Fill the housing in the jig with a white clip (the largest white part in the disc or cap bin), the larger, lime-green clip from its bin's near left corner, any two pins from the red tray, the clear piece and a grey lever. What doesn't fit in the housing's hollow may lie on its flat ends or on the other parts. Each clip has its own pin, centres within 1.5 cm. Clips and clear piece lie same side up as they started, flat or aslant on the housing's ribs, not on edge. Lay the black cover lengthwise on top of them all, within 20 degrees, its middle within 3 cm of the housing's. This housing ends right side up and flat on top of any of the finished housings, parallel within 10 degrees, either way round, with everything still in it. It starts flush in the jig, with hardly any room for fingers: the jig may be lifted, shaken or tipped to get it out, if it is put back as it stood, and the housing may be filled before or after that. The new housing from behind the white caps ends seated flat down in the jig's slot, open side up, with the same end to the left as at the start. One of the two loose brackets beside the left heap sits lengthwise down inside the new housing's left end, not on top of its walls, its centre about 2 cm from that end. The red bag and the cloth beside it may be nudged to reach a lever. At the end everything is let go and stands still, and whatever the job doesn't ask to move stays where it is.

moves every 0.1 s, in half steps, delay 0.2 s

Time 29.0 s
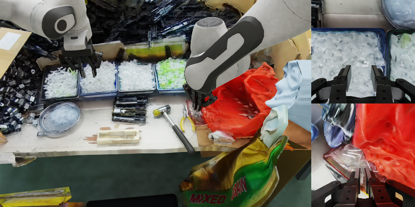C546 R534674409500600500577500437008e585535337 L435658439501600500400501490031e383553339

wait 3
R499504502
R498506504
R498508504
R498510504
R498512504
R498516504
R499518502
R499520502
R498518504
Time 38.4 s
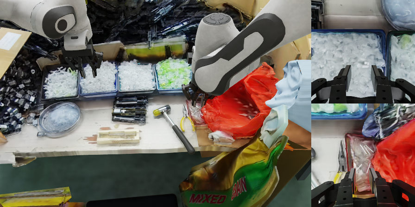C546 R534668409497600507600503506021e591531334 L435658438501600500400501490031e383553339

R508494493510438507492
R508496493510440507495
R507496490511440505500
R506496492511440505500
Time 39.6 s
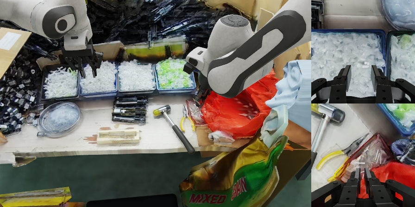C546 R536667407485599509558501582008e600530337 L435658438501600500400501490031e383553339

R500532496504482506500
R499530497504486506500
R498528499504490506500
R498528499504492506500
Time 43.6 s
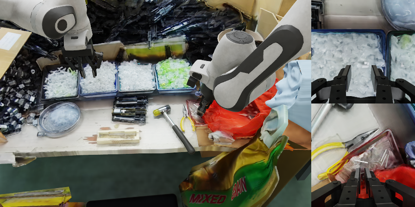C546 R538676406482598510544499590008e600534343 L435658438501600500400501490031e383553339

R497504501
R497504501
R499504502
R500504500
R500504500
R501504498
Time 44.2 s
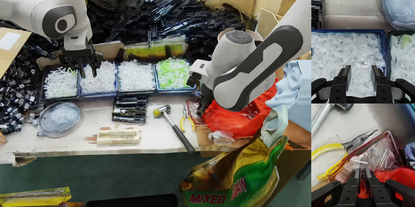C546 R537676406481598510545499589008e600534343 L435658438501600500400501490031e383553339

R501504498
R501504498
R501504498
R498502499
R498502499498500499494
R498502499498500499494
hold
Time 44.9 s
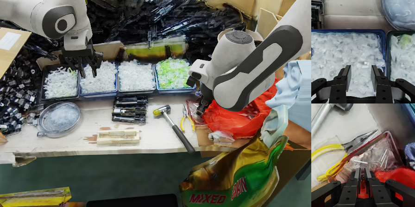C546 R537676407481598510545499589007e600534343 L435658438501600500400501490031e383553339

R500502496
R500502496
R500502496
R500502496
R500502496
R500502496
R500502496
R500502496
R500502496
R500502496
R500502496
R500502496
R500502496
R500502496
R500502496
R500502496
R500502496
R500502496
R500502496
R500502496
R500496496
R501490494
R500484496
R498480495
R492454494
R484426492
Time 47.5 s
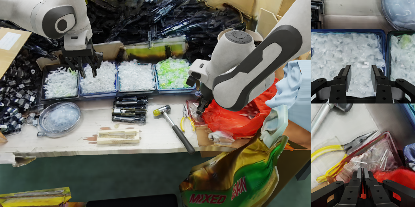C546 R537676407481598510545499589002e600534343 L435658438501600500400501490031e383553339

R459418494500494500498
R442416497500490500498
R443430495501488498498
R434448496499486497498
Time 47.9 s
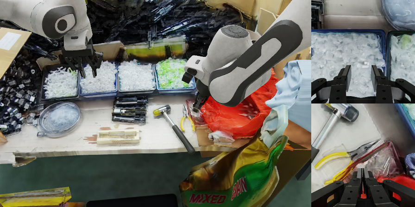C546 R532672407481598509544500590002e600533342 L435658438501600500400501490031e383553339

R427462497499482497498
R416472501499480497498
R435480503500484500498
R431484506500482500498
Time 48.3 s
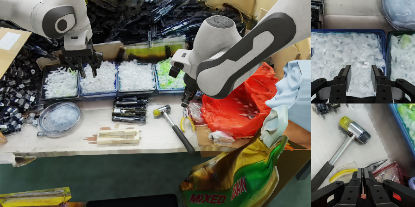C546 R521666406481598508538500593002e598533341 L435658438501600500400501490031e383553339

R428486508500480500498
R414484509501476498498
R404482508501474498498
R397480508500474500498
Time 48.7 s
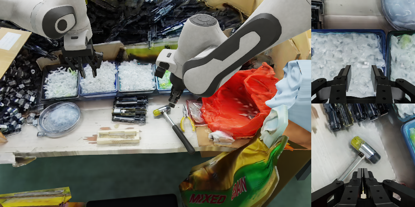C546 R511666406480598507531500595002e594536344 L435658438501600500400501490031e383553339

R397480508500472500498
R398478510500472500498
R397478512500472500498
R397478514500472500498
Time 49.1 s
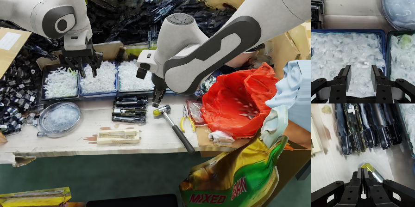C546 R496666406480598504521500598002e588542347 L435658438501600500400501490031e383553339

R398482515500474500498
R405484515500476500498
R416486514499478502498
R429484516499480502498
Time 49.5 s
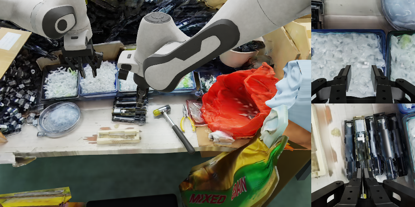C546 R484666406480598502511500599002e582548350 L435658438501600500400501490031e383553339

R442482515501482503498
R461484513501486503498
R476488509501490503498
R486488507502492501498
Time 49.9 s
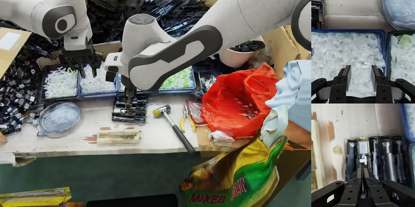C546 R474668407480598500504500600002e577556352 L435658438501600500400501490031e383553339

R493488506502492501498
R493484506502492501498
R493484506502492501498
R493482506503494503498
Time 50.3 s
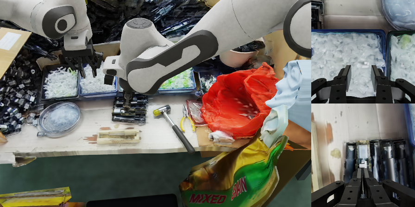C546 R472672408480598500503501600002e575559354 L435658438501600500400501490031e383553339

R492478507503494503498
R492474507503494503498
R492474507503494503498
R490474507503494503498
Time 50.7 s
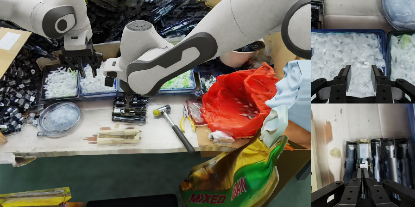C546 R472674407480598499503501600002e575560354 L435658438501600500400501490031e383553339

R490474507503494503498
R492474507503494503498
R493474506503494503498
R494478504
R496482498
R498486495
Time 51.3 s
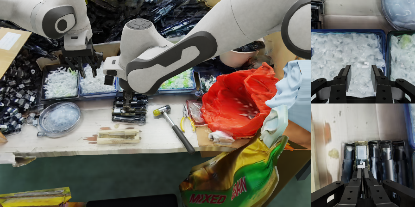C546 R471672409480598500501500600002e575560354 L435658438501600500400501490031e383553339

R501490494
R503494493
R505496494
R507500494
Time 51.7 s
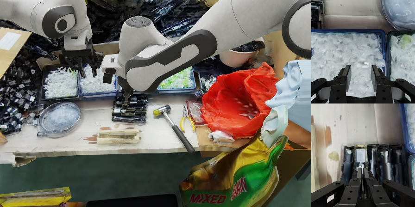C546 R470671409479598501499499600002e575560354 L435658438501600500400501490031e383553339

R507500494
R507502494
R508500497
R506500501
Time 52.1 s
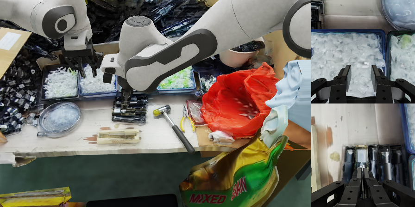C546 R470670408479598500500500600002e575560354 L435658438501600500400501490031e383553339

R504500502
hold
hold
hold
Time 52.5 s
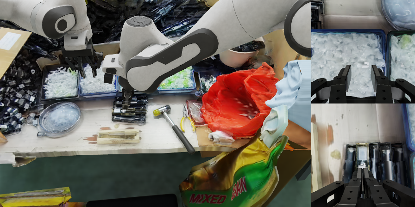C546 R471670408479598500500500600002e575559354 L435658438501600500400501490031e383553339

hold
R496502500
R495506502
R492510503
R492512503
R492516503
R491520500
R491520500
R490518502
R489514504
R491512505
R491512505
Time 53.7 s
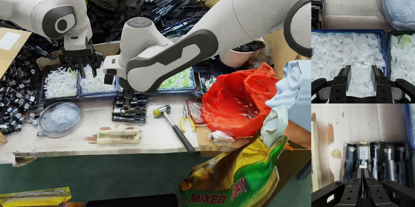C546 R471671408479598499500501600002e575559354 L435658438501600500400501490031e383553339

R491512505
R491512505
R490508507
R491506509
R493502510
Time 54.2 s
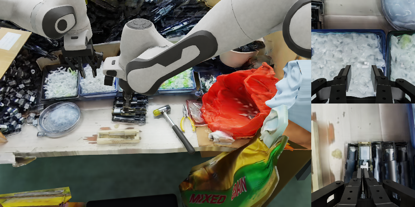C546 R471672407479598499500501600002e575560354 L435658438501600500400501490031e383553339

R495500506
R497498505
hold
hold
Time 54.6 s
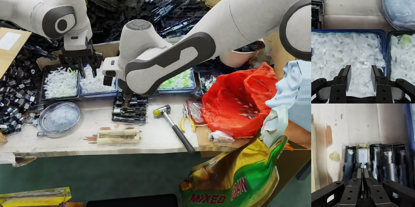C546 R470673408479598500500500600002e574561354 L435658438501600500400501490031e383553339

hold
hold
hold
hold
hold
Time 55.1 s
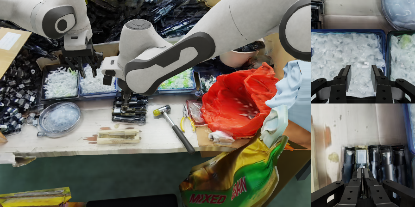C546 R470673409479598500500500600002e574561354 L435658438501600500400501490031e383553339

hold
hold
R503500497499500497514
R503500497499500497507
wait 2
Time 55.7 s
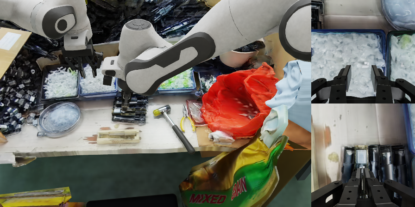C546 R470673409479598500500500600009e574561354 L435658438501600500400501490031e383553339

hold
hold
hold
hold
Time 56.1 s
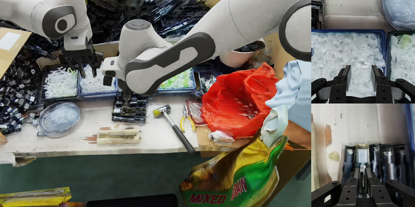C546 R470673408479598500499500600009e574561354 L435658438501600500400501490031e383553339

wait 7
R501490498
R503482497
R508454497
R512428497
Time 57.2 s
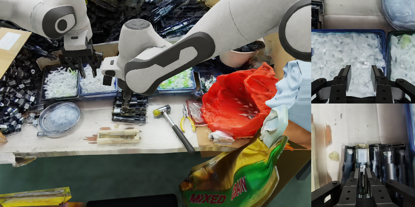C546 R470673408480598500499500600009e574561354 L435658438501600500400501490031e383553339

R524430496499516502500
R535440492497530501500
R547466489495542502500
R555484486493550501500
